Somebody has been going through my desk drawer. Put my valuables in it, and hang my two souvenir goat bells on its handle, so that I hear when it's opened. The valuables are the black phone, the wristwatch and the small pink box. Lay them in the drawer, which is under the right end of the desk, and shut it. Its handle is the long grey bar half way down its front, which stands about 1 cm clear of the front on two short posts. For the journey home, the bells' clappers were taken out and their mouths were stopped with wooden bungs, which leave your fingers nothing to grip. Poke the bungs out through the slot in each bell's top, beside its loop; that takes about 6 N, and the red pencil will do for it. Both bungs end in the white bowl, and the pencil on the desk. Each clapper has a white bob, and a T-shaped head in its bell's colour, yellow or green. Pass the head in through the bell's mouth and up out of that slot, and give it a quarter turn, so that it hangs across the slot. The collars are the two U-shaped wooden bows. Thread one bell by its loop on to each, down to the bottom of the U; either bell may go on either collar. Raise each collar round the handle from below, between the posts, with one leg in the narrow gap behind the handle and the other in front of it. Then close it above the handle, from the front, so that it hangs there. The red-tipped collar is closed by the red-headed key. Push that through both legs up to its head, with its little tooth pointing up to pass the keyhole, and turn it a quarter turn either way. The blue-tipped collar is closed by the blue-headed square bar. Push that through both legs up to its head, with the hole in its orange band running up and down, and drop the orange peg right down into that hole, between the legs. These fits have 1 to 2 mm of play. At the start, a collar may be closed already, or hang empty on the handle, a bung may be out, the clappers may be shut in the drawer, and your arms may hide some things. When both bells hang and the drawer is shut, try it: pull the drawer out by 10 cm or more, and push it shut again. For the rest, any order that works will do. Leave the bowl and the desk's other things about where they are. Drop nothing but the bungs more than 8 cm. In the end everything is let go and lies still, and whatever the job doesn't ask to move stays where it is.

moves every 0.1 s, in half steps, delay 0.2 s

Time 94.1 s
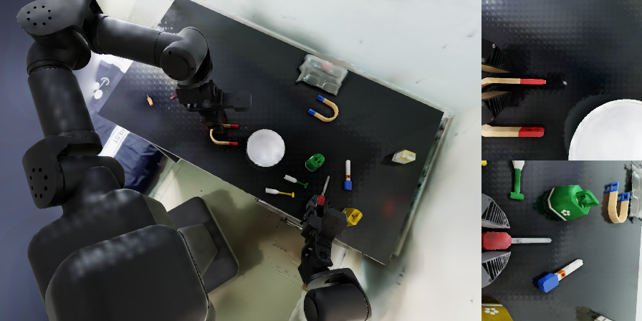C578 R564700262531565570592498461024e536659139 L485701324519598500495501400023e405616341

hold
R499496502
R498496503
R498496503500498500518
R498496503500498500518
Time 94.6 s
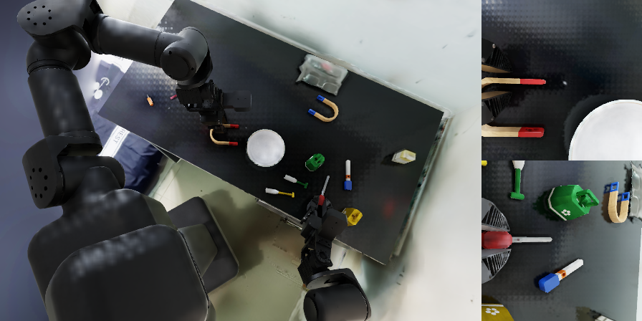C578 R564700262531565570592498461020e536659139 L485701324519598499495500400023e405616341

R499498502500500500514
R499500502500500500506
R496500502
R496498502
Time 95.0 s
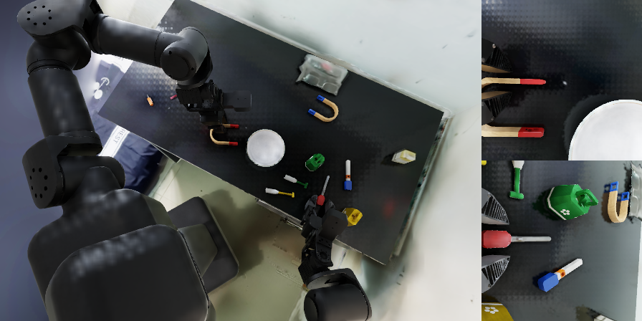C578 R564700262531565570592498461036e536659139 L485701325519598499495500400023e405616341

R496498502
R496498502
R496500502
R496500502
R498498503
R498498503
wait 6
R494470487 L497466498
R489438472 L494430499
R489432446504502500500 L522422506502506482500
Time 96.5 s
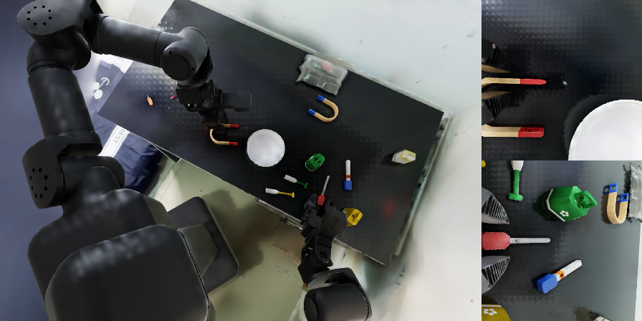C578 R563699262530565570592499461037e536658138 L485700324518598499495500400023e405616341

R483450424507506504500 L546434509504510467500
R483472410506508506507 L550450510507512462500
R487480410505510503507 L552460511507514458500
R497482421503510499511e457416417 L537466513510518461500
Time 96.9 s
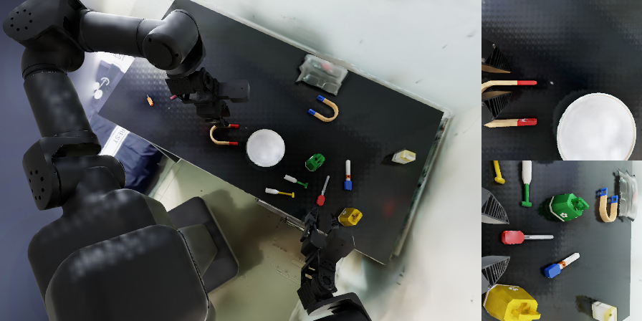C578 R560688249531564571591503458038e534649126 L490687325532595499490503401023e399617339

R502480431502510497508e464406436 L524468515513518468500
R513476445501510494511 L513472517516518474500
R518478452498508492508 L504476521515518479500
R531486484501508491510 L490482520518522485500e447520460
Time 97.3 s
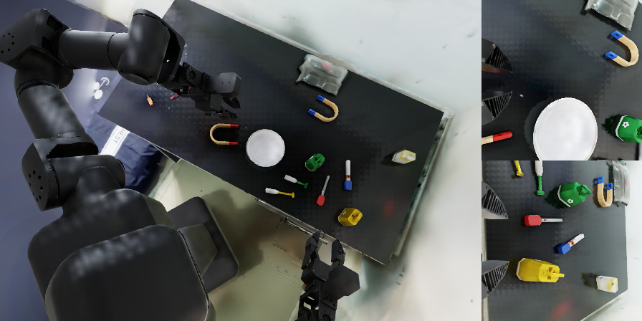C578 R561683234537561570587503451048e527632110 L497681330555584501480515403023e387625333

R539498510502508492507 L480490521521524492500e446506458
R550506533505508491510 L467500520524524499500
R559508546508508491507 L462502519525524501500
R565530566513514494510 L452510517531532510500
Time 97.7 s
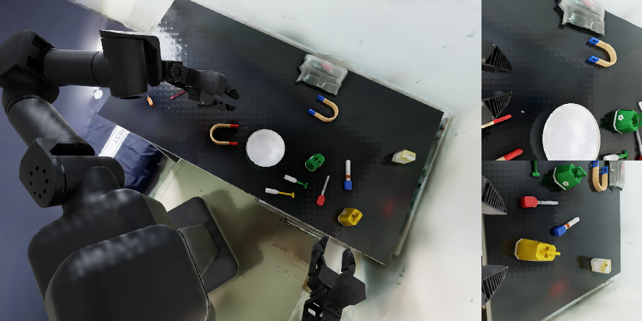C578 R568682232545558568584498446059e526630110 L495677335563578503466532411023e376630325

R571552579517520496507 L440516522537538516500
R537540551509512501505 L437522518540542520500
R511514513 L439524519539542521500
R506496499 L444524515538542523500e477454472
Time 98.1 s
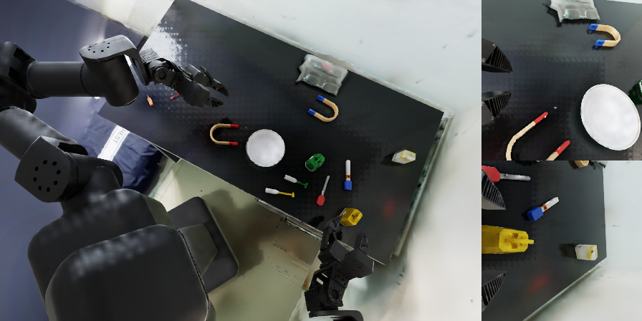C578 R580688245554550567578499438068e527654122 L485678339559580508442549435023e367627316

L446522516539542521500e481452477
L448522513537546520505
L450520512534546521505
L456518511532546520500
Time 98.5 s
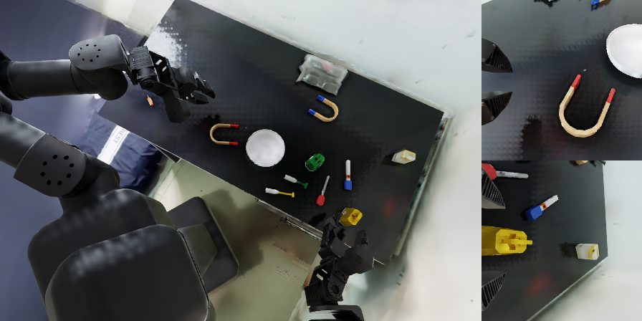C578 R581689246555550567578500437069e528656123 L475683342550586514419552474023e362619310

L459516510532550517500
L459514510530552516500
L458512512527550517500e503466499
L457510513525552517500e505466503
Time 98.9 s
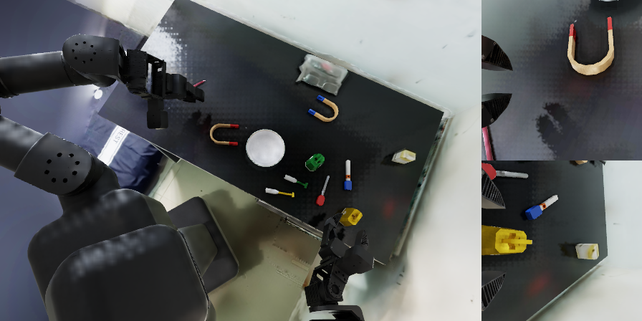C578 R581689246555550567578500437069e528656123 L466687343544588518411541519027e360614308

L451512515525554520500
L449506522523554519500
L444500527521554520500
L435494540520552524500
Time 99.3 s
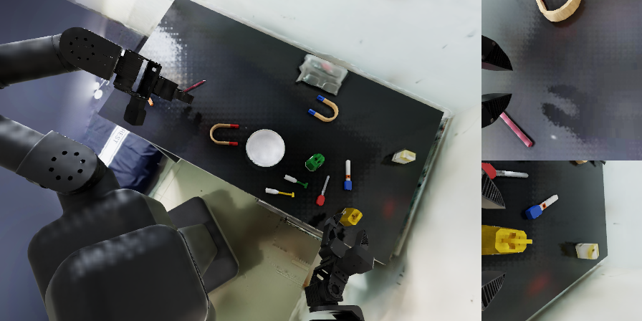C578 R581689246555550567578499437069e528656123 L456690345539590518423522560027e361610308

L432488550519552526500e506488509
L464488532513528513500e503488502
L492492509505506503500
L501498498
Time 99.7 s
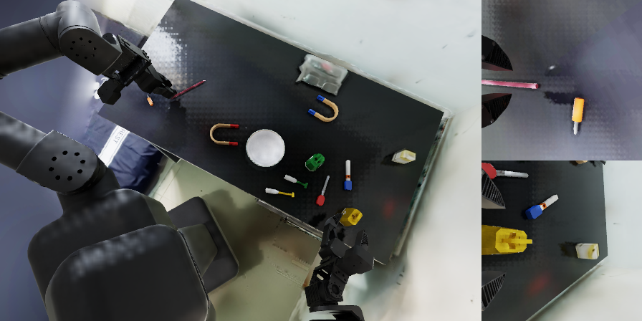C578 R581689246555550567578499437069e528656123 L442690353530594517448501585027e363609310

L503498499
hold
hold
hold
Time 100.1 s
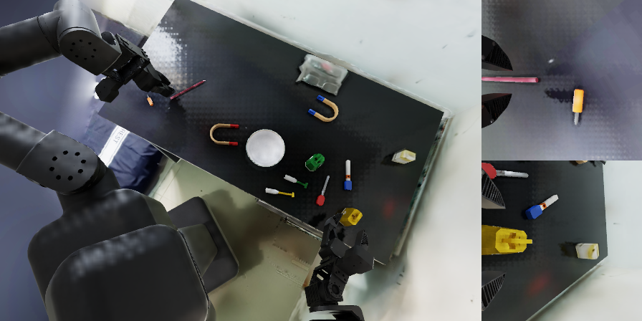C578 R581689246555550567578499437069e528656124 L442689353529594518449499586027e363608310

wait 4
R506516509500504500500 L505516503
R512530515500506500500 L510532504
R504524512 L504528500
R506518509502504501500 L503524502
R508520510503506499500 L504526505
R505524510 L501526503499502502500
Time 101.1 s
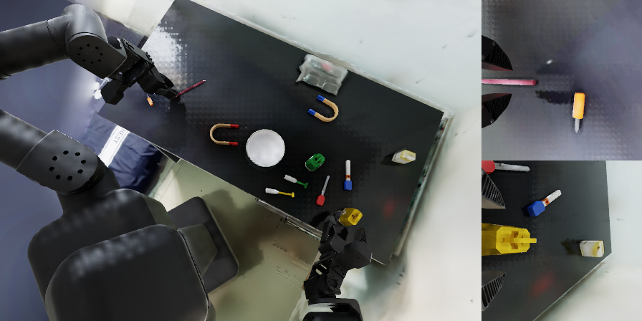C578 R583693247557550565576500435069e527659126 L444693354530594518450499586027e363609311

R502520508499502502490 L499520502
R502514508500500500490 L502516501
R503510507498500499492 L499516502
R503510507 L498514503
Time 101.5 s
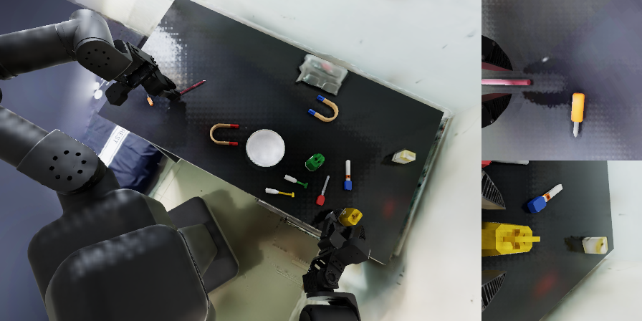C578 R585697249558550564574500433065e527662129 L445697354530594518451499587027e364610313

R503508507500500500491 L499512502498498499492
R501510506500500500492 L499512502500500500492
R500510507500500500494 L499512502500500500494
R499506506500500500485 L500508500500500500495
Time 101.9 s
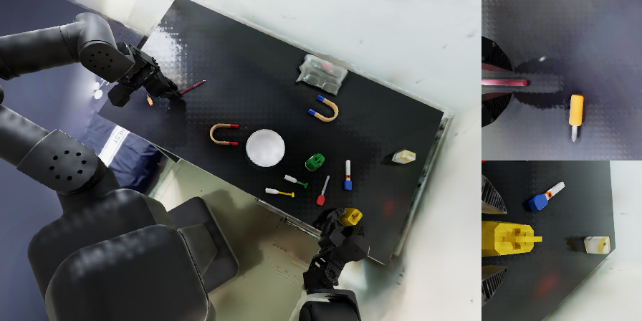C578 R586699249559550564574499432057e527663130 L445700355530594517450500587024e365611314

R500500504502500501486 L497504501
R501498503500500500489
hold
hold
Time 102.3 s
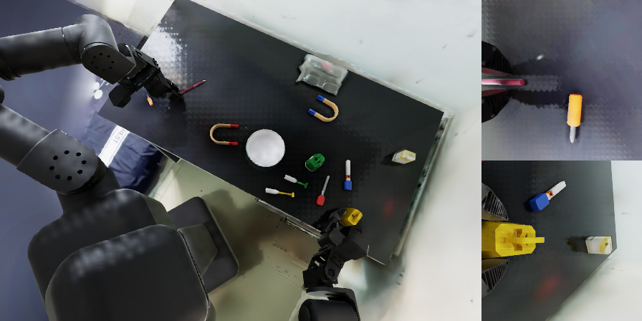C578 R586700250559550564574500432043e527664130 L445701355530594518450500587018e365611314

hold
hold
hold
R497500501500498500460 L498502499500500500495
R497500501500498500460 L498502499500500500495
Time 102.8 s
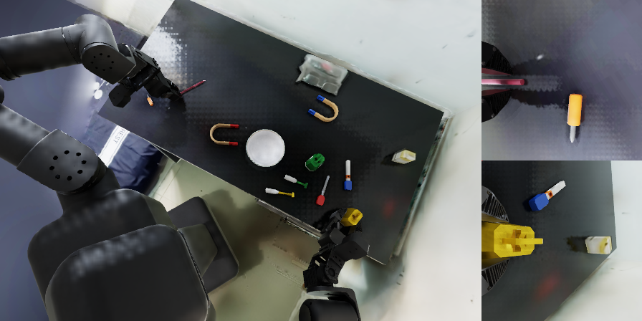C578 R586699250559550563574500432040e527664131 L445701355530594518450500587018e365611314

R500500500500500500461 Le502490501
R500500500500500500461 Le503490502
R500500500500500500461 L497502498
L497502498
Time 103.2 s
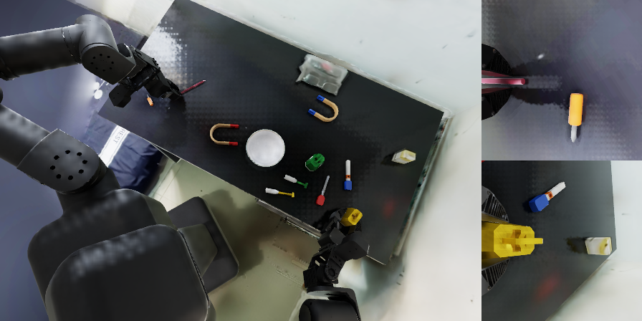C578 R586699250558550564574500433040e527664131 L445701355530594518450499587013e365610314

L497502498
L497502498499500502486
L497502498499500502486
L498502496497500501492
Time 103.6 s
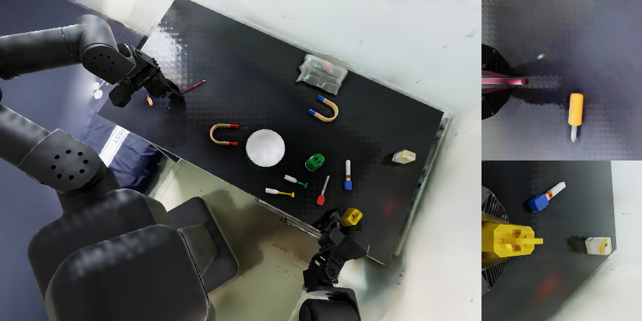C578 R586699250558550564574500433040e527664131 L445701355530594518450499587010e365610314

L498502496497500501494
L499502497499500502494
L499502497500500500494
L498502499
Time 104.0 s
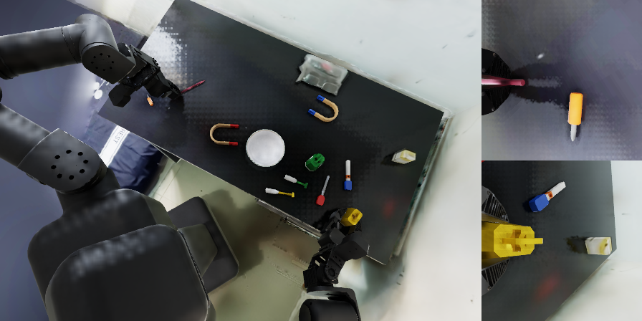C578 R586699250558550564574500433040e527664131 L445701355530594518450500587006e365610314

L498502499
L498502499
L498502499
L498502499
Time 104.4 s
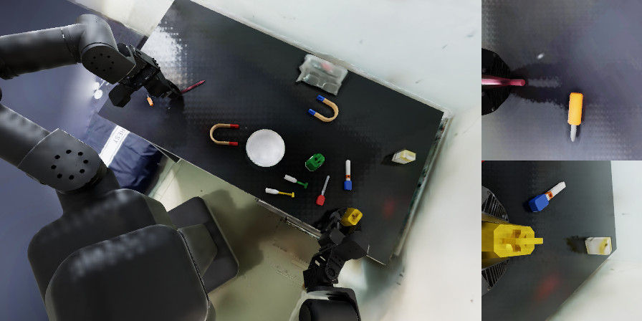C578 R586699250558550564574500433040e527664131 L445701355530594518450500587006e365609314

L498502499
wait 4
R500472500 L499472497
R500444500 L499444497
R495422516503496495490 L524430491496492495494
R487422529505492491490 L547436477488484493494
R471432548508486491490 L563448466482480491494
R461438560509482489490 L571456461477476491494e530472528
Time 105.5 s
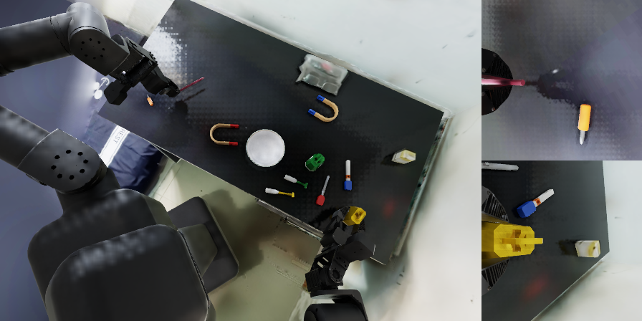C578 R584690252557550565575500434040e529662132 L448691351531594515447504584006e366608314

R450444566509480489490e506522539 L574456459472474492494e535472531
R449444567509480489490e506524544 L573454461469474493494
R445446570509480489490 L576446464465476492494
R443448570509480489490 L576440467462476493494
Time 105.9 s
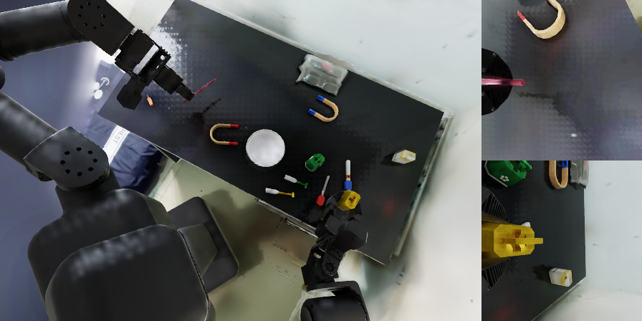C578 R576679264551543575583498444040e532664138 L463681342535594502433524571006e372604320

R433458571507478493490 L579434471461476495494
R430464572505476491490 L578430468457478497494
R425476573504476493490 L580424469452480499494
R419486575503476495490e500520566 L581422468449482499494
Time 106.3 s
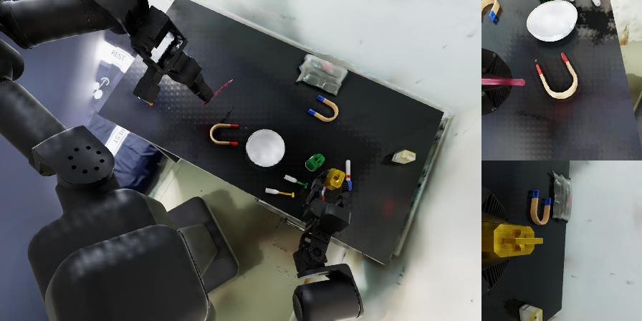C578 R563670278541536584590495458040e534666147 L479668333540590481424544547006e380606327

R413506573498476496490e493524569 L580420462446484504494e559542538
R407520572496476500490 L577418455440486510494e564552537
R403536567494476501490 L569426449439490515494
R404550561493476500490 L563430443442494518494
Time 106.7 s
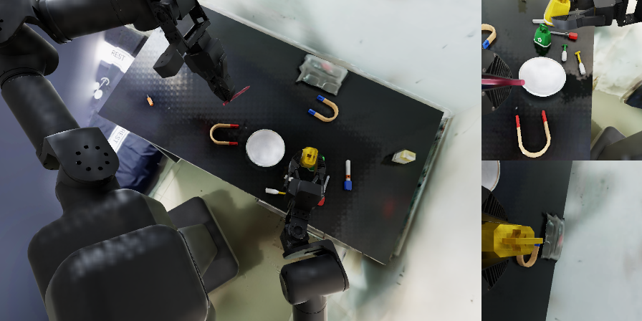C578 R545670294527535590596492474040e534670160 L495651325542577452418555516006e391614335

R402562553490478501490 L553434436443498524494
R405564547487480502490e475520555 L544438433444502529494
R444538527493488500490e482514533 L533452435451506531494
R484510507 L524462437455506531494
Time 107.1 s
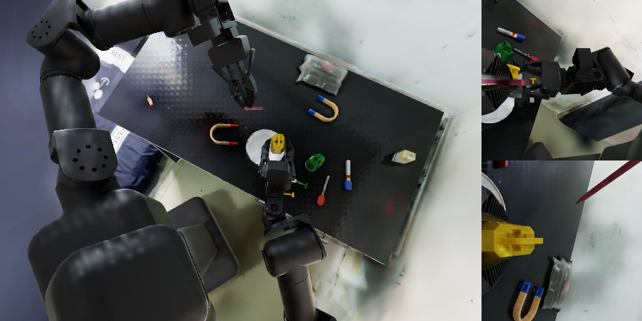C578 R525680306511541591599492492040e533672171 L507638312532556424409540491006e406626341

R504498500 L516496463471504520494e538534500
R504498500 L509522485489504507494e518528497
R504498500 L504518498
R504498500 L502506501
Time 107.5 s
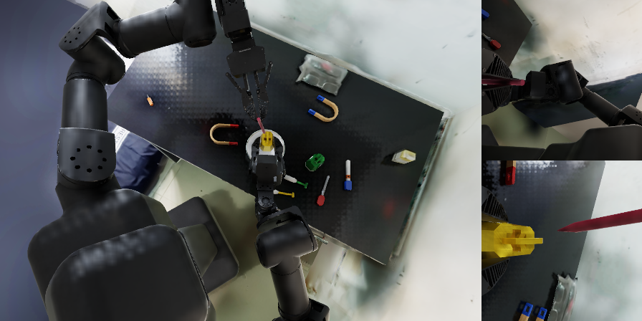C578 R520684308508543590600492495040e531674174 L511634302521539410403520486006e416632342

R504498500
R503498499
hold
hold
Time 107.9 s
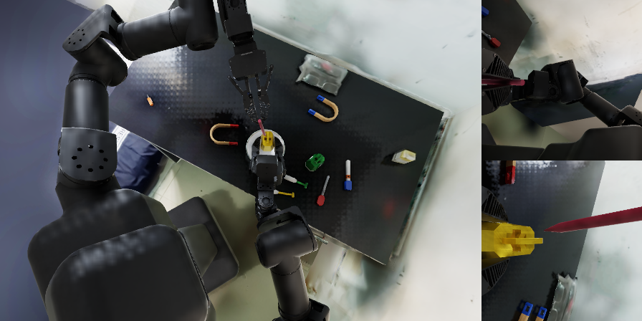C578 R521684308508542590600492495040e531674174 L512636302520538410403519486006e417634342

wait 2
L500506500500498500494
L503514499500496500494
L503520499
L503522499
L503522502
L503518502
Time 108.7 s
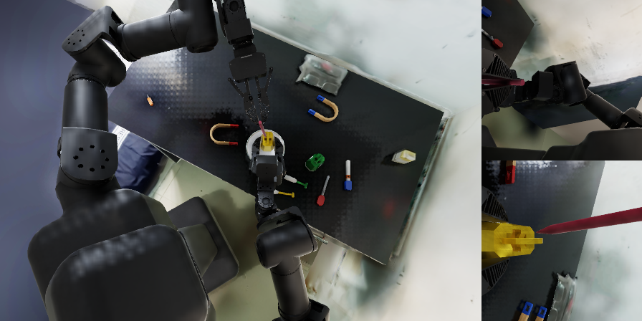C578 R521684308508542590600492495040e531674174 L512639302522538410403519485006e416634341

L503516502
L502508501
L502508501
L502510501
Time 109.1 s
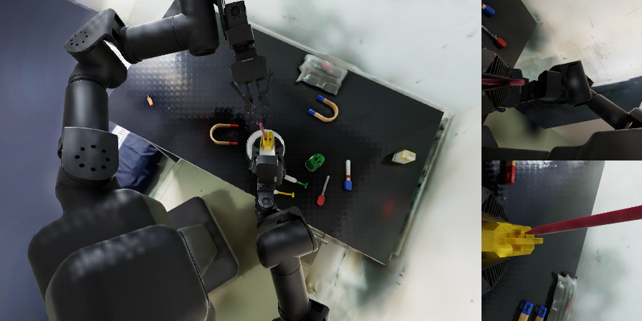C578 R521684308508542590600492495040e531674174 L513642302522538410403519485006e416635341

L504514500
L504512500
L502506501
hold
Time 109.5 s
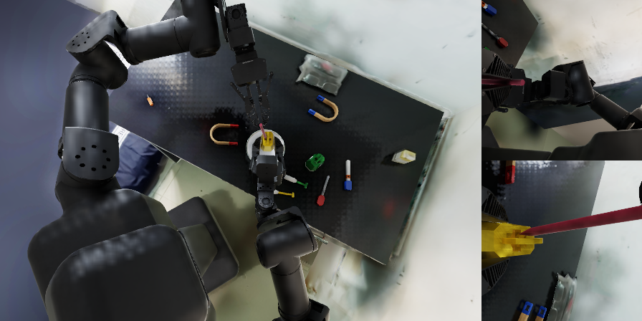C578 R521684308508542590600492495040e531674174 L513644302522538410403519485006e416636341

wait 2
L501506498502498501494
L503510499
L503516499
L503518499
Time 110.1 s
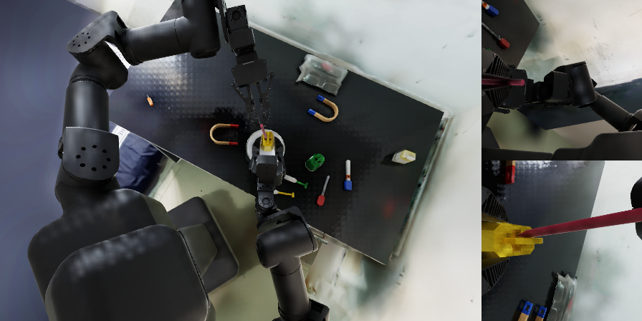C578 R521684308508542590600492495040e531674174 L514645302522539411403519484006e416636341

L504520500
L503520502
L503520502
L503518502
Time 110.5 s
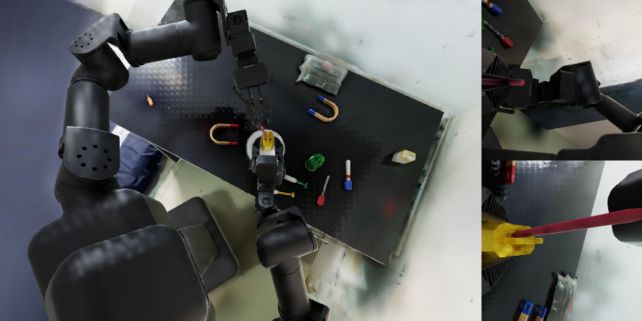C578 R521684308508542590600492495040e531674174 L514649302522539411403519484006e417637341

L504518500
L504520500
L503520502
L503520502
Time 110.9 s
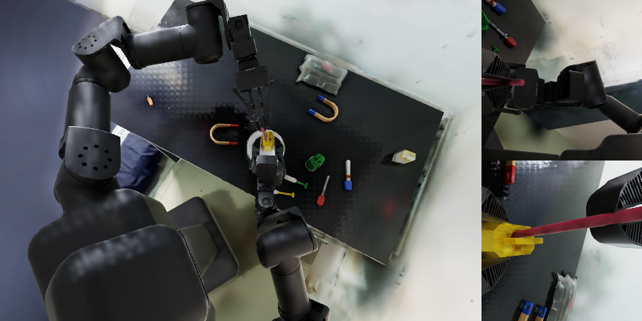C578 R521684308508542590600492495040e531674174 L515653303522539411403519484006e417639340

L503518502
L504520500
L504518500
L502516501
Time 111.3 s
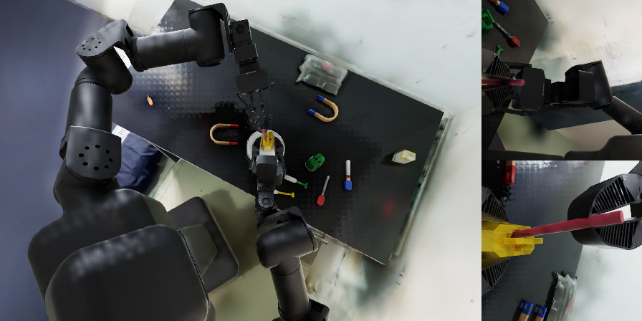C578 R521684308508542590600492495040e531674174 L516656303522539411403519484006e418641340

L502516501
L502518501
L502518501
L503514502
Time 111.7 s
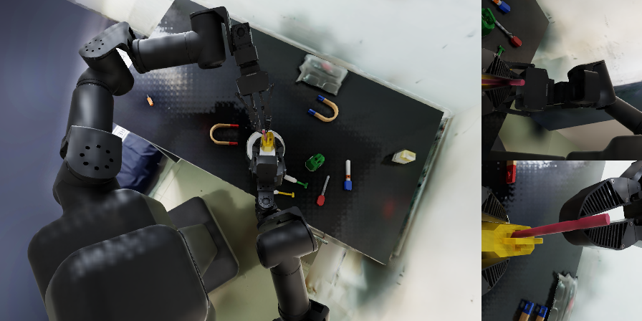C578 R521684307508542590600492495040e531674174 L516659303522539411403519484006e419642340

L502508501
hold
hold
hold
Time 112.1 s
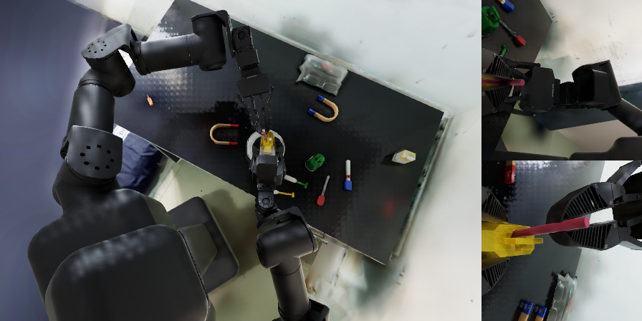C578 R521684308508542590600492495040e531674174 L516661304522539411403519484006e419642340

L495474497
L491446495
L490430494
L490432494
L488432493
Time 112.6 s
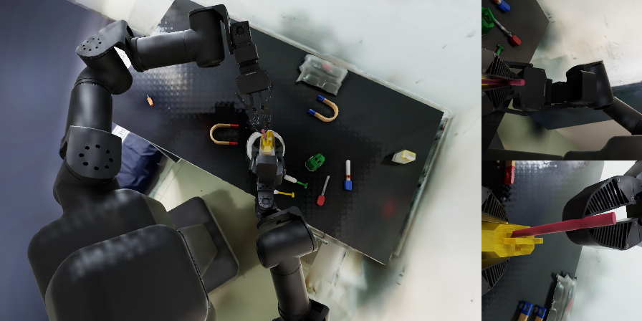C578 R520683308508542590600492495040e531674174 L515655303522539410403518484006e418640340

L488432493
L489430495
L488428497504500498494
L492468535527492491494
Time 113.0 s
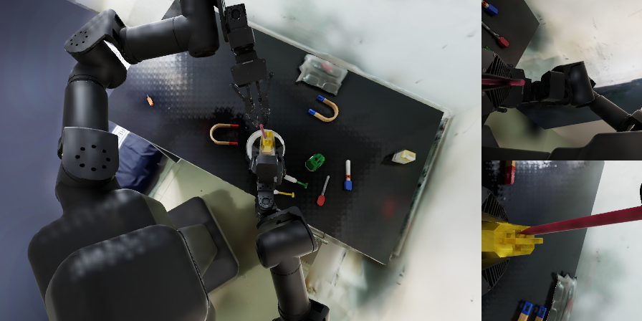C578 R521683308508542590600492495040e531674174 L513642302522539410403518484006e415635341

L497510573547486484494
L496532587556486485494
L492540586559490484494
L486550573560498490494
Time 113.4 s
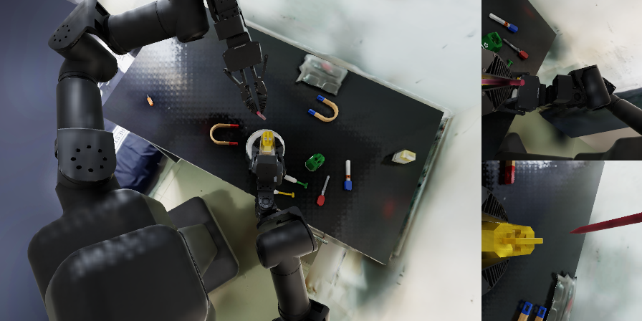C578 R521683308508542590600492495040e531674174 L511640311531557424406529483006e411629342

L480560563560504497494
L481572547560512506494
L481580538558516509494
L486586522556520511494
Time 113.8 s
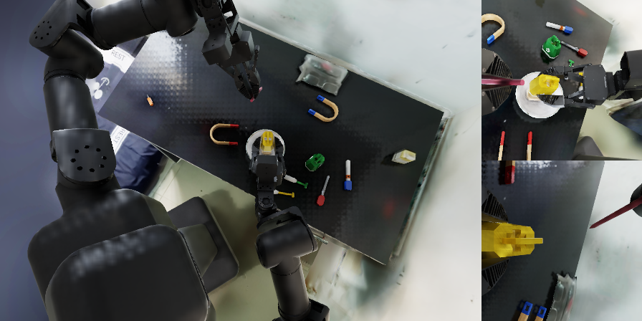C578 R521683308508542590600492495040e531674174 L508652327535583457407538499006e406625341

L485592517554524515494
L489594514553528514494
L492594521554528512494
L484592534552528511494
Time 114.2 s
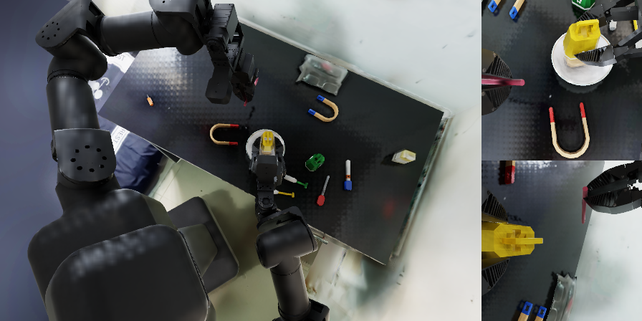C578 R521683308508542590600492495040e531674174 L505670335523597492407524527006e408627341

L477592545550526510494
L482580533531516507494e493520496
L488570509511508505494e498522496
L495550504
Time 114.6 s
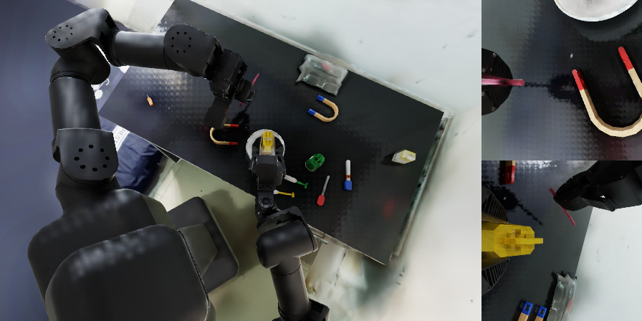C578 R521683308508542590600492495040e531674174 L503688343518595525413504549006e408631341

L498536499
L501526498
L500520500
L500510500500500500505
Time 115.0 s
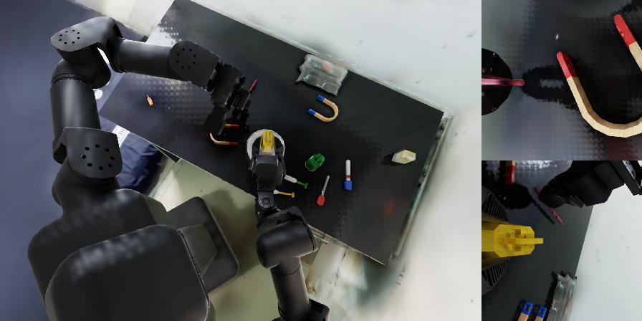C578 R521683308508542590600492495040e531674174 L502698344518594528414501551006e408634340

hold
hold
hold
hold
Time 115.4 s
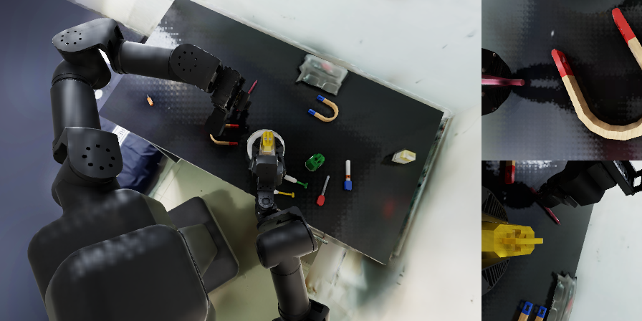C578 R521683308508542590600492495040e531674174 L501700344518594528414501551006e408634340

L503500499500500500514
L500500500500500500507
hold
hold
hold
